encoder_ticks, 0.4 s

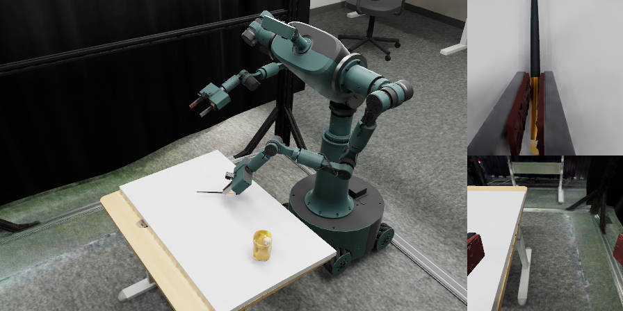R joints 100 -91 76 125 -31 -26 -157, 313 -416 187, 92 0 -40, 1 -100 1, 86. L joints -132 -108 146 -88 25 62 -17, 427 -3 32, 50 -40 -77, -62 -78 0, 5. Camera 1266 1301 1268, -46 -68 -56, -83 56 0
3190,1007,2912,3475,1696,1748,267,86,549,816,3707,1050,2330,2756,1850,5

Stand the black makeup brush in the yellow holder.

3190,1002,2914,3467,1694,1757,267,86,528,816,3692,1031,2379,2843,1942,0
